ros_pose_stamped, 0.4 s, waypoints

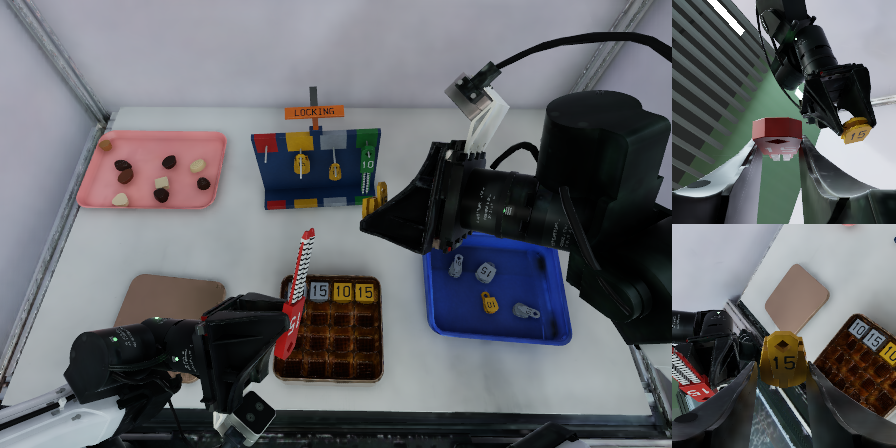R 242 -69 380, 44 83 -34, 55 -55 -63, 31. L 132 26 356, -15 -92 35, 63 -36 -69, 26. Camera 27 -23 737, 49 1 -87, 1 -100 0
right_pose: {position: {x: 0.2416, y: -0.0693, z: 0.3795}, orientation: {x: -0.806, y: -0.143, z: -0.353, w: 0.453}}
right_gripper: {position: 0.0307}
left_pose: {position: {x: 0.1318, y: 0.0263, z: 0.3562}, orientation: {x: 0.248, y: 0.512, z: -0.788, w: 0.236}}
left_gripper: {position: 0.0257}

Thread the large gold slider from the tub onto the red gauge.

right_pose: {position: {x: 0.2231, y: -0.0228, z: 0.4594}, orientation: {x: -0.701, y: -0.090, z: -0.453, w: 0.543}}
right_gripper: {position: 0.0000}
left_pose: {position: {x: 0.1314, y: 0.0268, z: 0.3565}, orientation: {x: 0.249, y: 0.512, z: -0.787, w: 0.238}}
left_gripper: {position: 0.0000}
